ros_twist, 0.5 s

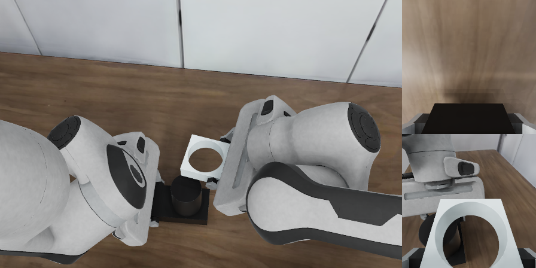R 444 -35 159, 12 65 -75, 99 -17 1, 72. L 403 84 33, 1 -42 -91, 100 3 0, 66. Camera 100 -42 861, 49 6 -87, 12 -99 0

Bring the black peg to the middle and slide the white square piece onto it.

right_twist: {linear: {x: -0.051, y: 0.012, z: -0.018}, angular: {x: 0.00, y: 0.01, z: 0.23}}
right_gripper: {position: 0.060}
left_twist: {linear: {x: -0.003, y: -0.018, z: -0.012}, angular: {x: 0.00, y: 0.01, z: -0.02}}
left_gripper: {position: 0.054}
